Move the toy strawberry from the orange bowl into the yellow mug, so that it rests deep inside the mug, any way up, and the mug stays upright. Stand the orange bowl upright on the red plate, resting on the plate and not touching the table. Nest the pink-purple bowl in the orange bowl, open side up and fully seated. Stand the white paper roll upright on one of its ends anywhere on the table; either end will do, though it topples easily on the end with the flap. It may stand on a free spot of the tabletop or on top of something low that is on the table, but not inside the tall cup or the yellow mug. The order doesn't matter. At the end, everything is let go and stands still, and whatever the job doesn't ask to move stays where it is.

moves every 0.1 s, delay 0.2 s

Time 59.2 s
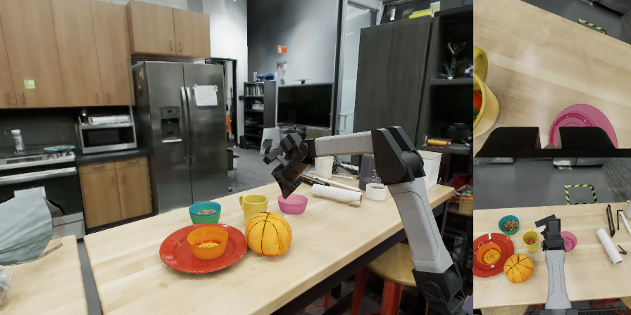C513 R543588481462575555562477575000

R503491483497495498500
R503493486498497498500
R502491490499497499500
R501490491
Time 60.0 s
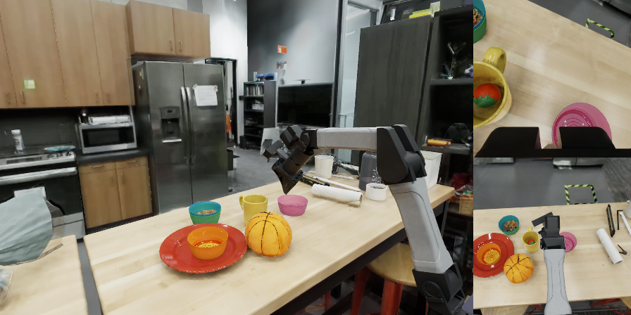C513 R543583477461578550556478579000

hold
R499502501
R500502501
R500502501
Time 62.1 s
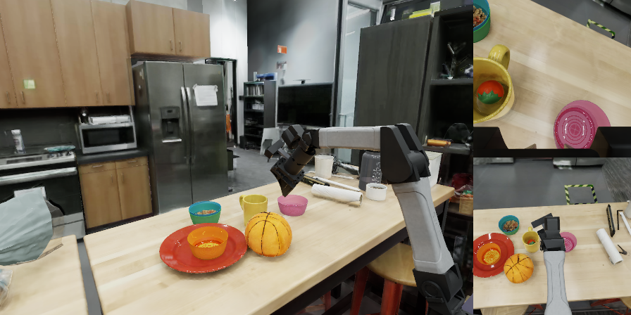C513 R544583475461578549556478580035

R512493498503500503500
R509495497503500502500
R510498495
R511499495
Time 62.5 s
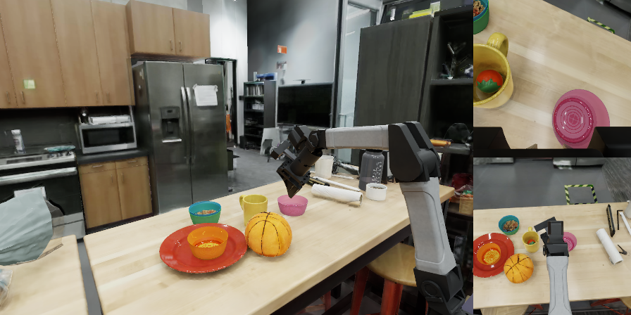C513 R549584473461578549556478580032

R511498496
R512498496
R509497497
R506497498
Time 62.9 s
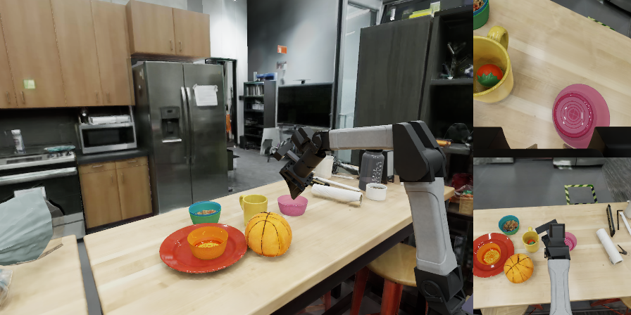C513 R551585472461578549557478580032

R504497499
R503497499
R504497498
R504497498
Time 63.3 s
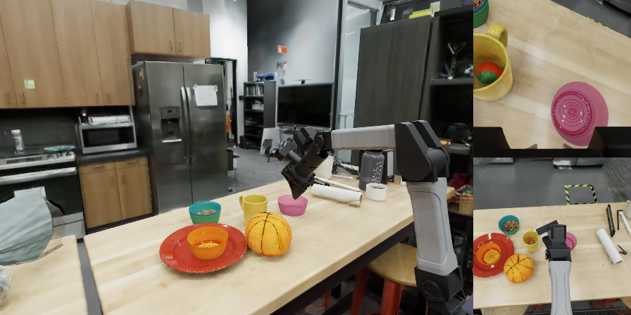C513 R552585471461577550557478579032

R503497499
R502497500
hold
hold
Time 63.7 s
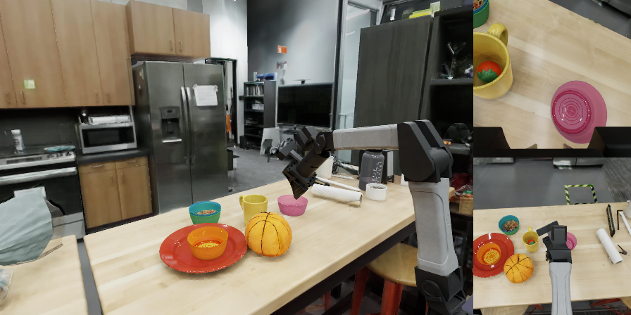C513 R553584471460577550557477579032

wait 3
R495508507
R491515514
R486523520
R483531523
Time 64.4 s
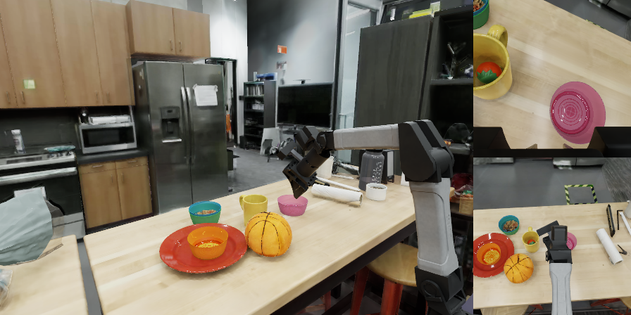C513 R553584471460576551557477579032

R484527521
R484520519
R485512518
R485509518503500502500
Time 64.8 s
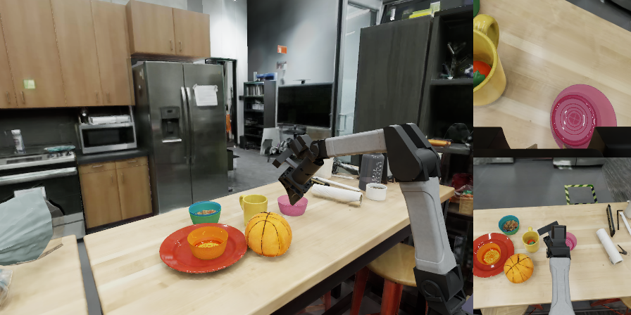C513 R551593475461578549556478580032

R488509515
R489511512
R489511510
R490512509
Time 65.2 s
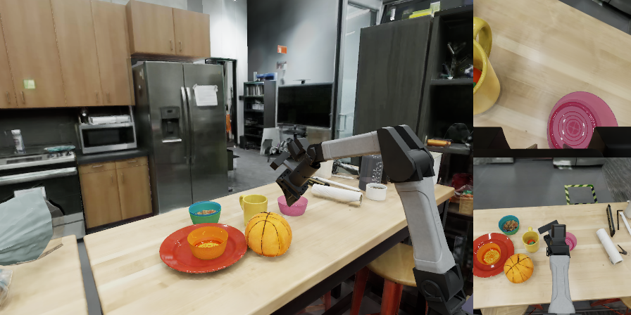C513 R549595479460576551557477579032

R490514509
R490514509
R490513508
R491511506
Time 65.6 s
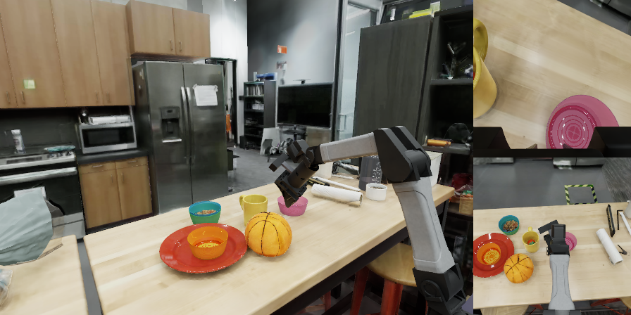C513 R548597480460576551557477579032

R492508505
R492506505
R492506504
R493507504
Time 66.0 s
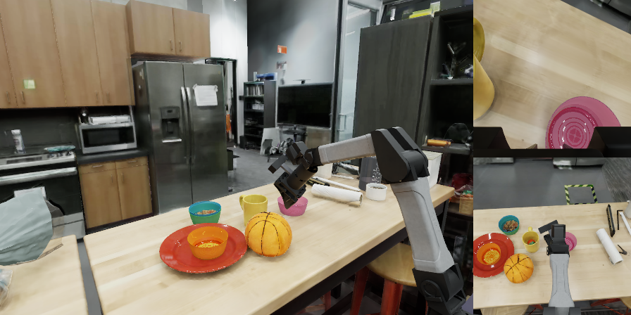C513 R547598481460576551557477579032

R494506503
R497504502
hold
R500498501
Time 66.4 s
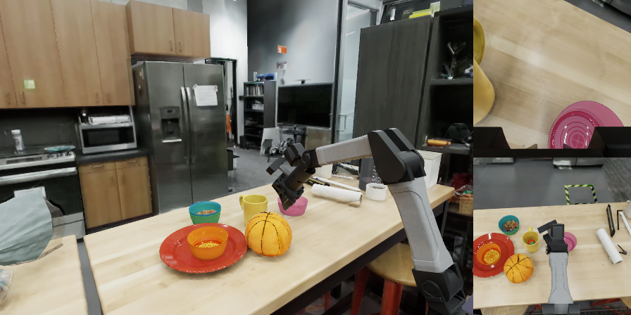C513 R545600482459576550556477580032

hold
hold
hold
R501500500500500499468
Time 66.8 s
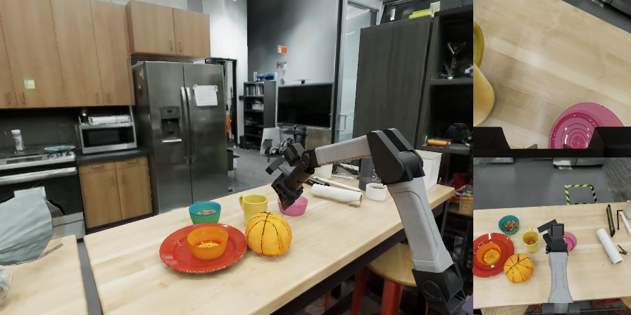C513 R545600482459576550556477579032

R501500500500500499468
R501500500500500499482
hold
hold
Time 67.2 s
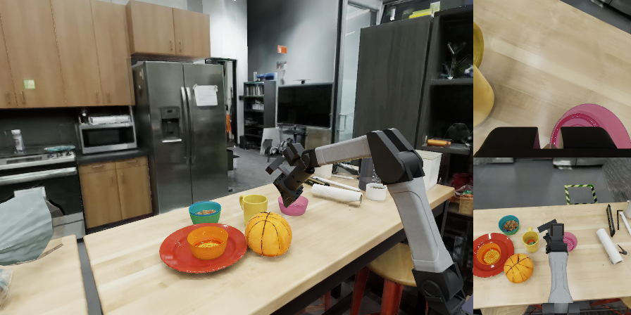C513 R545599482459576551556477579001

hold
R501494499
R501487499
R499473496499497500500
R499464494499494500500
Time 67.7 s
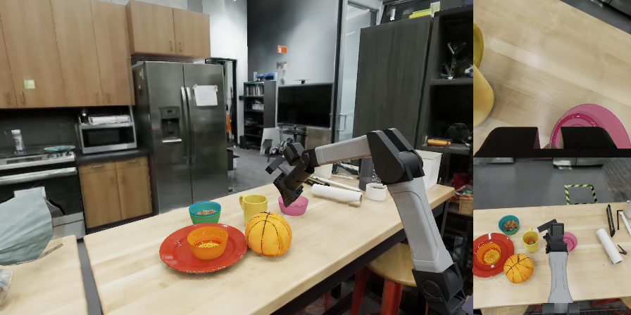C513 R545599482460576551557477579001

R496459487499492500500
R495458481498490499500
R497473480497492499500
R499484482497493499500
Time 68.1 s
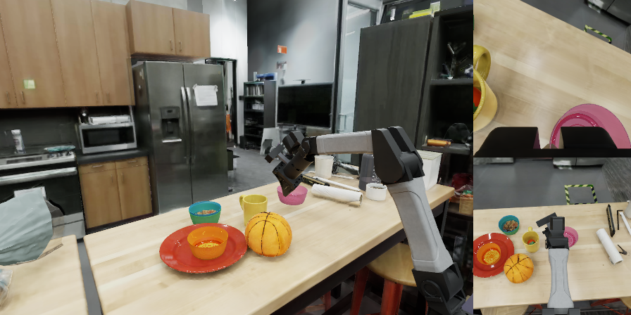C513 R544587483458575551555476580001

R502496486497496499500
R503497489498497499500
R502494492
R501493494
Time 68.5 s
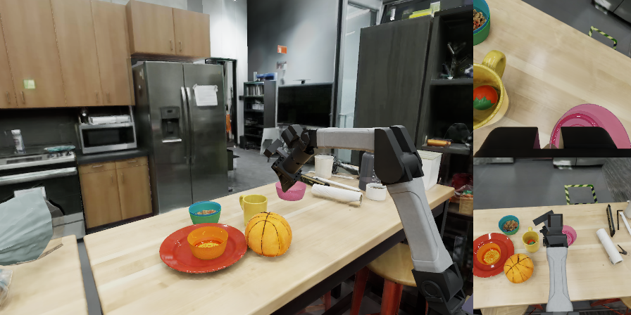C513 R543583480457576548551476583001

R500493494
R500493496
R500494497
R500498498
